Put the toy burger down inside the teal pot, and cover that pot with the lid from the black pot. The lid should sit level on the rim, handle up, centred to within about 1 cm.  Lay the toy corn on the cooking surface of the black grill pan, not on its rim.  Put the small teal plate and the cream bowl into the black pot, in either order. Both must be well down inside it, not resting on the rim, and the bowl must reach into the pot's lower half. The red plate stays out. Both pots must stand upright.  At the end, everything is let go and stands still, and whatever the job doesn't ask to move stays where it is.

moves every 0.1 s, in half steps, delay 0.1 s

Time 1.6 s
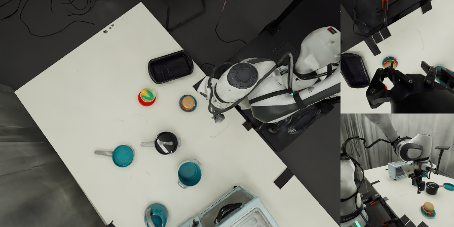C582 R542685284501600496520495402089e634551314

R375578567509508502500
R396564552509506502500
R432540530
R456518513
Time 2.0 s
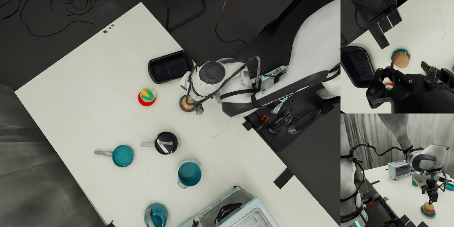C582 R528695293501600500515500401089e618554308

R473504506
R482496503
R487494504
R488496503
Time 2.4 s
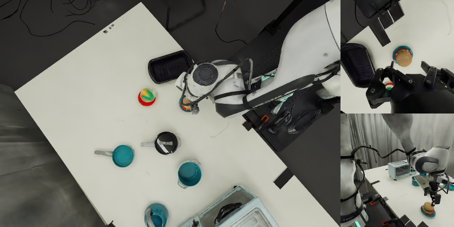C582 R526696293500600501515501401089e615555307

R491496505
R493498504
R497500505
hold
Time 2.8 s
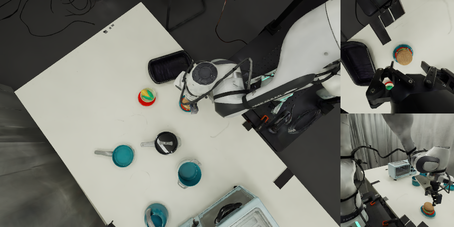C582 R524696293500600501515501401089e615555307

hold
hold
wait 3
R504518499
R504536501
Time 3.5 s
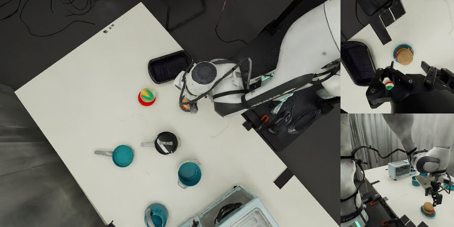C582 R524696294500600501515501401089e613556307

R504556501
R500572500
R498566499
R497554497
